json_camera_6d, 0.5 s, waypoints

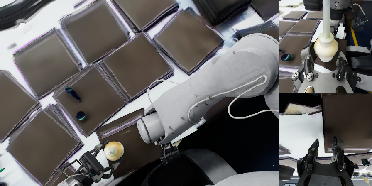R 49 145 939, 0 22 98, -91 40 -9, 45. L -86 196 839, 68 -61 40, 71 69 -15, 66. Camera 963, 0 -21 -98
{"right": {"position": [0.049, 0.145, 0.939], "rotation": [0.406, 0.892, -0.199, -0.914, 0.397, -0.088], "gripper": 0.045}, "left": {"position": [-0.086, 0.196, 0.839], "rotation": [0.185, -0.383, -0.905, 0.709, 0.689, -0.147], "gripper": 0.066}}

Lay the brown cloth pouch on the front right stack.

{"right": {"position": [0.049, 0.145, 0.942], "rotation": [0.407, 0.892, -0.199, -0.913, 0.397, -0.088], "gripper": 0.040}, "left": {"position": [-0.086, 0.196, 0.839], "rotation": [0.186, -0.384, -0.904, 0.709, 0.690, -0.146], "gripper": 0.025}}
